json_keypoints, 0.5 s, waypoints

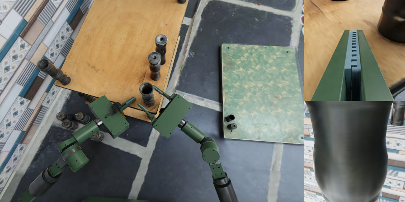R 698 -59 419, 58 81 11, -81 58 0, 85. L 695 9 375, 67 -67 -32, -71 -71 0, 0. Base. Camera 507 -105 1009, 29 5 -96, 5 -100 -4
{"right": {"points": [628.2, -156.1, 405.8, 740.4, -89.8, 418.6, 655.0, -28.6, 418.9]}, "left": {"points": [615.2, 89.7, 413.8, 688.4, 2.1, 375.4, 702.5, 16.2, 375.3]}, "base": [0.0, 0.0, 0.000]}

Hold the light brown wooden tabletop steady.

{"right": {"points": [612.6, -174.8, 411.4, 725.0, -108.4, 424.2, 638.9, -47.0, 424.7]}, "left": {"points": [619.5, 96.1, 423.2, 682.6, 0.0, 381.8, 715.2, 32.5, 381.6]}, "base": [0.0, 0.0, -0.001]}
